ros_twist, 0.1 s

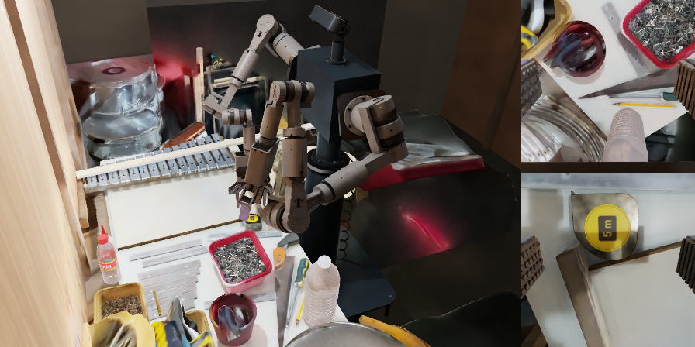R 279 72 81, 4 15 -99, 97 -26 0, 81. L 397 411 348, 22 1 -98, -63 -76 -15, 81. Camera 693 1300 1103, -28 -78 -56, -94 34 0

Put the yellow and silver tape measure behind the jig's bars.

right_twist: {linear: {x: 0.025, y: 0.036, z: -0.061}, angular: {x: 0.03, y: -0.01, z: -0.02}}
right_gripper: {position: 0.081}
left_twist: {linear: {x: 0.000, y: 0.000, z: 0.000}, angular: {x: 0.00, y: 0.00, z: 0.00}}
left_gripper: {position: 0.081}
